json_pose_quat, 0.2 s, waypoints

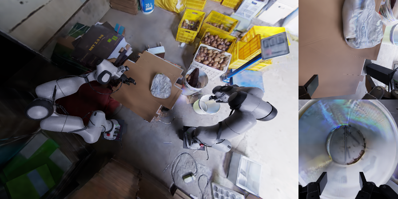R 441 -735 302, -8 5 -100, -4 100 5, 65. L 429 232 614, -8 -54 -84, -13 -83 54, 88. Camera 63 -2 1476, 25 6 -97, 10 -99 -3
{"right": {"position": [0.441, -0.735, 0.302], "rotation": [0.037, 0.021, -0.999, -0.026], "gripper": 0.065}, "left": {"position": [0.429, 0.232, 0.614], "rotation": [0.283, 0.956, -0.073, -0.022], "gripper": 0.088}}

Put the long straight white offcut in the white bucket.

{"right": {"position": [0.437, -0.731, 0.340], "rotation": [0.041, 0.012, -0.999, -0.023], "gripper": 0.088}, "left": {"rotation": [0.283, 0.956, -0.072, -0.022]}}
